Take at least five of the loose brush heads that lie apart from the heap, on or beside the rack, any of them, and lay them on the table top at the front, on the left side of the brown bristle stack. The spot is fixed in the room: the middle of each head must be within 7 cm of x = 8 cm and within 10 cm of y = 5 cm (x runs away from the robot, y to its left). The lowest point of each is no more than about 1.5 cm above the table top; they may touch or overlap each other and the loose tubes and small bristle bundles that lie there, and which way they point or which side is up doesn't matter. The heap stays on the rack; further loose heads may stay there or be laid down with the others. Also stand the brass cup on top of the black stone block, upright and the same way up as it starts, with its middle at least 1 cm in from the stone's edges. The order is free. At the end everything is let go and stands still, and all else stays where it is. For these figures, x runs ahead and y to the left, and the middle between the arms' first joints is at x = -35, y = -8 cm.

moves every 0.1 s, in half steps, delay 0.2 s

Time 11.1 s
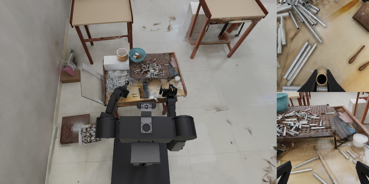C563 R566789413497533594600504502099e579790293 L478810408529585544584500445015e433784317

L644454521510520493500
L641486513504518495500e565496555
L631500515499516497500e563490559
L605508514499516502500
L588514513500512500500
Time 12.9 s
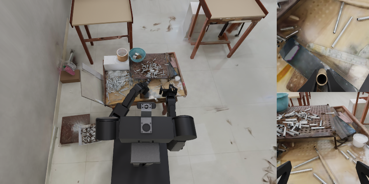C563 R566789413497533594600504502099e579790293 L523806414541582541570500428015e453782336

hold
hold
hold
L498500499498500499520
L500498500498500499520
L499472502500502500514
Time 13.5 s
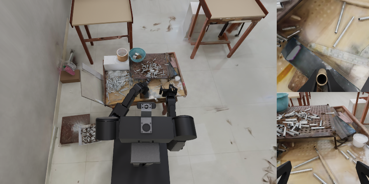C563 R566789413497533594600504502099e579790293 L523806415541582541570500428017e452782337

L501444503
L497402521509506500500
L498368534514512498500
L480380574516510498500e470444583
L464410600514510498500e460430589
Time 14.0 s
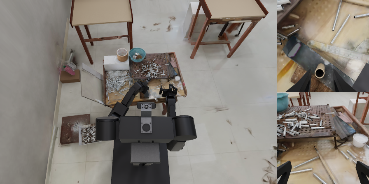C563 R566789413497533594600504502099e579790293 L522799414540585535567499426033e451780341

L448458612510510507500
L451492610504508506500
L455504607500508504500
L448500612500506504500
L447500614502506505500
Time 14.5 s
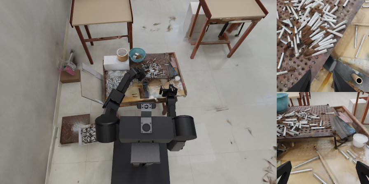C563 R566789413497533594600504502099e579790293 L514783438544581539558507419033e445763360

L448506611502508505500
L457536573498506505500
L468560536493500506500
L492568499494502504500
L509562480495502502500
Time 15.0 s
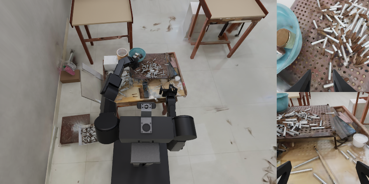C563 R566789413497533594600504502099e579790293 L502783463546579540552513416033e444742376

L522534481
L524530480
L523518484
L523508488
L523504488
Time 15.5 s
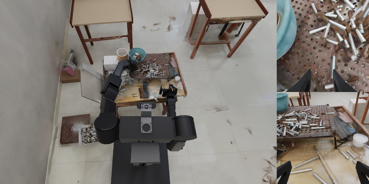C563 R566789413497533594600504502099e579790293 L500792462544581539553511416033e444741376

L523506488
L523506488
L523506488
L523506488
L523506488
L521502492
L517496497
L509494500
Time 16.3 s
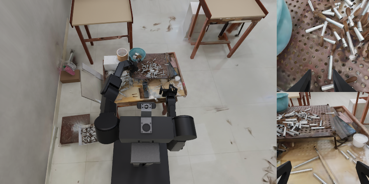C563 R566789413497533594600504502099e579790293 L501794461545581538552511415033e445742376

L504496500
L504496500
L502496501
L502496501
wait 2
L504504500
L505508498502500496500
L509514495
L506520492500500496500
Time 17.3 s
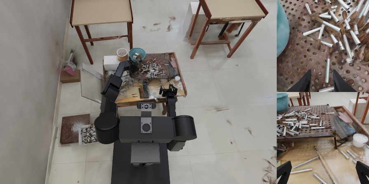C563 R566789413497533594600504502099e579790293 L502793461546580538552511415033e445743376

L507520490
L503520488496500500500
L502516490
L503514493
L500500500
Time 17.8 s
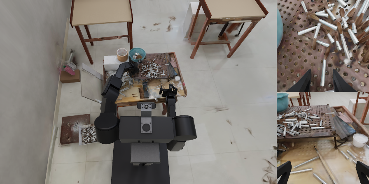C563 R566789413497533594600504502099e579790293 L503796460547579538552510415033e445745375

L500500500500500500500
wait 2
L500506496
L501512494
L499514493497500501487
L497516492496500500487
L496516494496500500482
L498514495497500501490
L495514496497498501486
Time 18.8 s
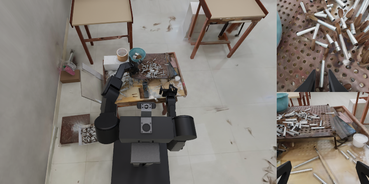C563 R566789413497533594600504502099e579790293 L504797460548579539552510415017e445745375

L495512496497498501492
L498512495
L498514495
L496514494
L497510497
L496506498
L496506498
L498506499
L497506501
L498506499
L498506499
L498506499
L498506499
L498506499
L498504499
L496506498
L496506500
L496506500
R498496514494500499460 L495486498
R498492530485500500460 L493468497
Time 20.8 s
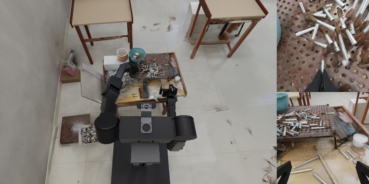C563 R566789413497533594600504502099e579790294 L504797459548579538552510415004e445746374

R497478560478502499460 L475442473501492498497
R496478573472502499469 L456420452502484495497
R493482580473500497485 L432440428507484494497
R494488578470500498500 L426460415507486494497
R493498576468502499500 L430472407504486495497
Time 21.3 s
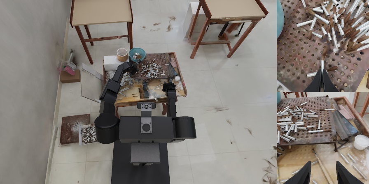C563 R566786423498550587600503500036e579789310 L499790452543582537558506419004e439753367

R494496578468502499500 L430476407505484498497
R487500578467502501500 L427476408506484496497
R487502578468502499500 L428480406506486496497
R485504577465500500500 L424502411505484498497
R486508575463500499500 L429520414503484499497
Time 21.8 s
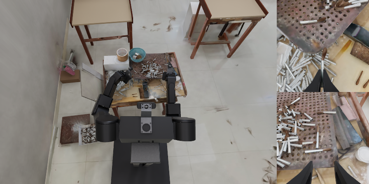C563 R566783442501572570600501498033e578781337 L482789429539582541570503428004e424768344

R487520573465502500500 L440552427501484498497e453514404
R486538566463502499500 L453572444501484498497e465512416
R487558540471500500500 L464576464498486504497
R490566522485500500500 L482570477497490501497
R493562501491500500500 L490550493498492499497
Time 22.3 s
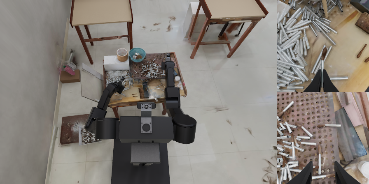C563 R565783460502587549600501496033e576766360 L469801412535582546579501439004e415774323

R490554493491498500500 L493544497498494499497
R488530497 L497532497
R489526495 L498526495
R489520495 L498516495
R489516495e504500500 L501510494
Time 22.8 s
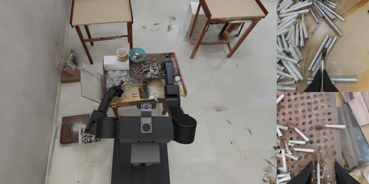C563 R565791462502589546600500495033e576763363 L467811411533581548582501443004e416776318

R489514495 L500506496
R496512494 L500504496
R500510496 L500504496
R500510496 L502504496
R500510496 L502504496
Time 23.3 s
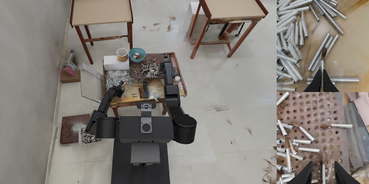C563 R563792462501589545600501497033e576763363 L467812411532582548582500443004e416776318

R500510496 L502504496
R500510496 L500504496
R500510496 L499504497
R500510496 L499504497
R500508496 L499504497
hold
L499502497
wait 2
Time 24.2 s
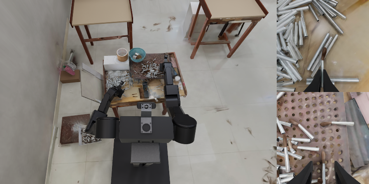C563 R563794461501590544600501497033e576763363 L467812410532582548582500443004e416776318

hold
R498504499
R499510497
R500516496
R501516494
R501514494
R499514493
R499512493497500501500
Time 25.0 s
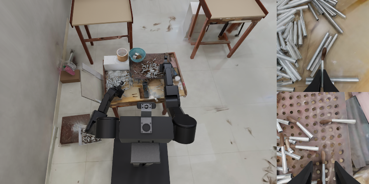C563 R563796461501589545600500497033e576764362 L467812410532582548582500443004e416776317

R500512491
R500500500
hold
R500498500
hold
R500498500500500500467 L500498500500500500515
R498498499500500500467 L500498500500500500515
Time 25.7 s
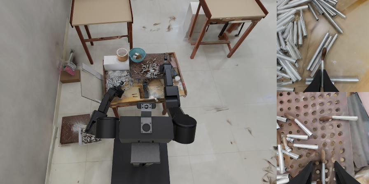C563 R563797460501590544600500497033e576764362 L467812410532582548582500443004e416776317

R496478498500498500480 L500476500500498500513
R495458498500494500500 L498456499501494498500
R462436481506472501500 L489416504511482494500
R431414469513454501500 L476390505517470492500
R415438451515450500498 L455392497519468491500
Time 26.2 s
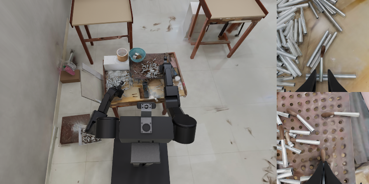C563 R561795458498591541600501501003e576765361 L466809409530583547584500446017e416777316

R405466442513450501498 L445402495519468491500
R394486433510450502498 L419430490518466495500
R388488432510450502498e501520474 L406446489520466496500
R385484433510454502498e501514483 L409466488514470498500
R387484434511454500498 L422474489511476500500
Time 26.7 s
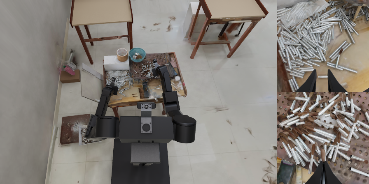C563 R538787444477588542590502544003e575771354 L452791408518575563596499473017e416778308

R384488431507458503498 L457478498508486501500
R384490431506460505498 L480482500504494500500
R368484428507460508498e477502503 L492484503
R372484428506464505498e480494511 L492484503
R384500431508466501498 L492484503
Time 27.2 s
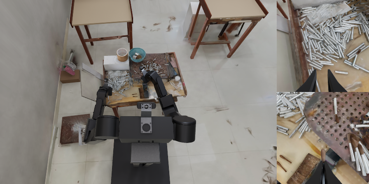C563 R510787427461586534567502574003e572774351 L441789406510572569599500486017e414778301

R386512436506470505498 L494484504
R394548437504474506498 L494484504
R413584446500478504498e482504496 L494484504
R456604465496486498498e502498501 L494486504
R482596481498490495498 L494484504
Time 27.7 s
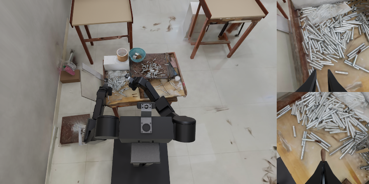C563 R482791412448581527546500589003e565775351 L441789406510572569599500486017e414778301

R508572501 L495488502
R513560501 L495488502
R511542500 L495488502
R510530502 L495490502
R510518502e511492509 L495490502
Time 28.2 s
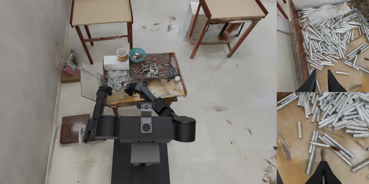C563 R475808408446581523540501591003e564775350 L441788406509572569599500486017e414778301

R510510502e513492510 L495490502
R511504505 L495490502
R510496513 L495490502
R508494512 L497492503
R508496512 L497496503
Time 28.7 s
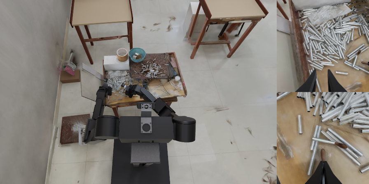C563 R475812406447582522540501592003e565775350 L441788406509571569599500486017e414778301

R508496512 L499496502
R508496512 L499496502
R508496512 L499496502
R508494512
R507496510 L499496502
R506498505 L498498504
R505500502 L499498502
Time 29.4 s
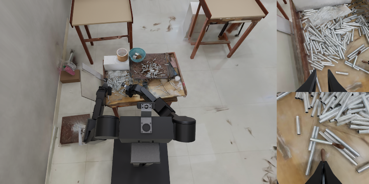C563 R476811407447582522540501592003e565775351 L440787406509571570599500487017e414778301

R505500502
R504500502
R504498502
R504500502
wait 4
R502498501500500500516
R500496500500500500516
R499470502500502500513
R499446502499504502500
R498402519504508506500
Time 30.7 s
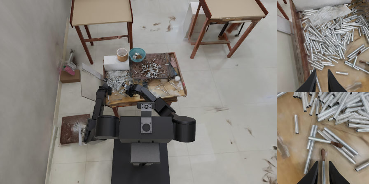C563 R477812407448583522540501591017e565774351 L440787406509571570599500487017e414778301

R501374533506514505500e501478527
R507372562510516507518e503462547
R515386579511512505518
R534430596504516502510
R541458608503520503500
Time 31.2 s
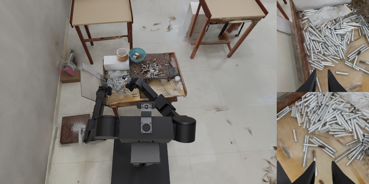C563 R479791415450582528550500587029e566770357 L440787406509571570599500487017e414778301

R550488614500520500500
R551500612496520498500e508438552
R553504616496520498500e504432554
R557506617500520496500
R543534580497516497500
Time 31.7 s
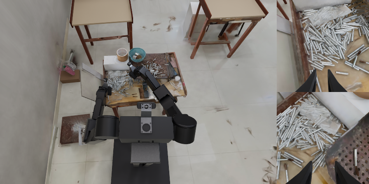C563 R488782441453580538562500578034e567758368 L440787406509571570599500487017e414778301

R529558548495512498500
R513562515495504498500
R503556497495502496500
R488534488
R482524486
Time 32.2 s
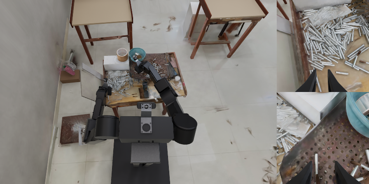C563 R500789458459580543571499571034e567749375 L440787406509571570599500487017e414778301

R482520486
R483514488
R481510489
R483508490
R484506491
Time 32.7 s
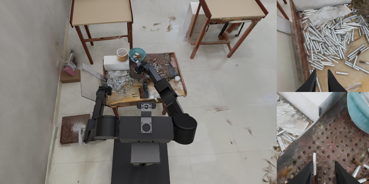C563 R500792458459580543571498571034e567749375 L440787406509571570599500487017e414778301

R490506493
R490506493
R490506493
R490506493
R492504494
R495502496
hold
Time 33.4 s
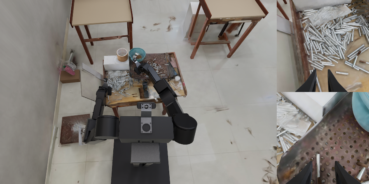C563 R498793457459581542570498571034e566750375 L440787406509571570599500487017e414778301

hold
R499506497
R499510493497500501500
R500516491
R500510496
R501510494
R499512493497500501500
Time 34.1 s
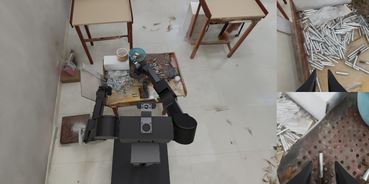C563 R498795455459581542570499571034e566751374 L440787406509571570599500487017e414778301

R500512491
R499510493498500499500
R499510493498500499500
R499514488496500500500e505498502
R500500500500500500500
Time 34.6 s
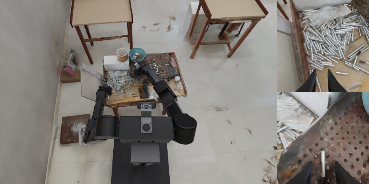C563 R498797454459582541570500571034e566751373 L440787406509571570599500487017e414778301

R500500500500500500500
hold
R504498500
R503498499
R503496499
R504498500499500502466
R504498500499500502466
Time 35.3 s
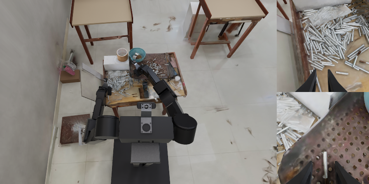C563 R497797454459582540571501571034e566751374 L440787406509571570599500487017e414778301

R506500501499502502480
R504496502
R504498500
R504500500
R503480497
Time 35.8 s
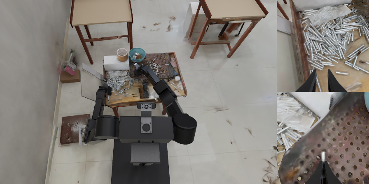C563 R497797454458582540571501571003e566751374 L440787406509571570599500487017e414778301

R502458495
R483434460501490503497
R466416428505484504497
R457438400507482508497
R453466385506480507497
R455500379505480504497
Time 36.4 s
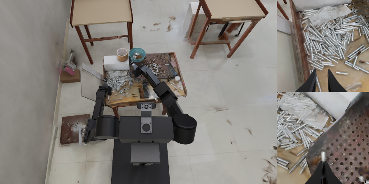C563 R492788443458583536566501575003e567755370 L440787406509571570599500487017e414778301

R458516383505480502497
R470552401504482502497
R477580420502482501497
R494590454501486498497
R507586479500490496497
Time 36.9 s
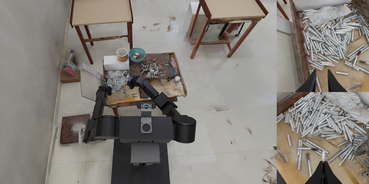C563 R480793416449581530553502585003e568768359 L440787406509571570599500487017e414778301

R518570499498496495497
R522558505
R521540507
R518532504e511494505
R515520505e512494508
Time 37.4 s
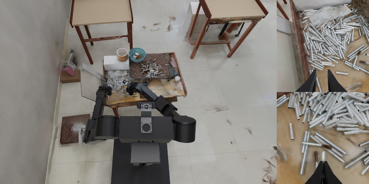C563 R477808411447580527547502588003e569771355 L440787406509571570599500487017e414778301

R517510506
R516502509
R513500510
R513500510
R513500510
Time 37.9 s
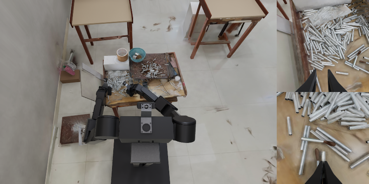C563 R478812410448581526546502589003e569771355 L440787406509571570599500487017e414778301

R513498510
R513498510
R511498509
R511498509
R509498509
R508498506
R506498505
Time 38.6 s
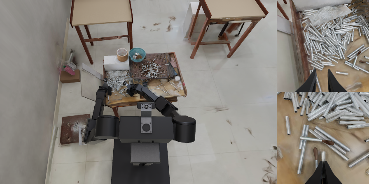C563 R479812410448581526546502589003e570771355 L440787406509571570599500487017e414778301

R505498504
R506498505
R506498505
R505498504
R505498504
R505498504
R505498504
R505498504
R505498504
R505500504
R502500501
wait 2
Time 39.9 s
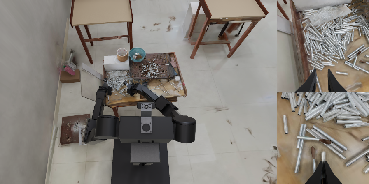C563 R479812411448581526547502588003e570771356 L440787406509571570599500487017e414778301

R500498500500498500515
R500498500500498500515
R504470502501498498513
R504444502502496496500
R514398513506488496500
R521364521509482495500
R557368543511482494521
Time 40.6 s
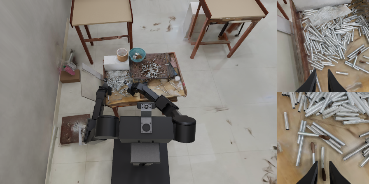C563 R482808410451584522545502589017e572769358 L440787406509571570599500487017e414778301

R581394549511480494521
R612442559509484491512
R621468563507486490500
R625486564506488487500
R626496567506488487500
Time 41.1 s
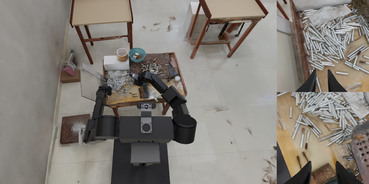C563 R499784419453586518526494596037e585755367 L440787406509571570599500487017e414778301

R626498567505488489500
R628500566503490488500
R629502564504490486500
R631504565505490485500
R631504565503490488500
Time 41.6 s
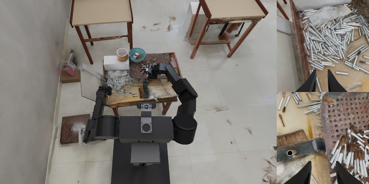C563 R528781434457589517510486599037e599740371 L440787406509571570599500487017e414778301

R631504565505490489500
R605526545502496490500
R575544523499498493500
R537556501498496495500
R516556489495500496500
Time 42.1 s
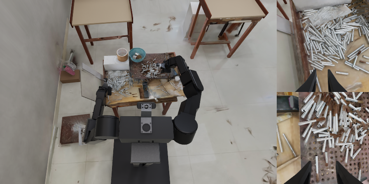C563 R555783448462591519498479598037e604725376 L440787406509571570599500487017e414778301

R500538489
R499538487
R500528489
R499518493
R498512495
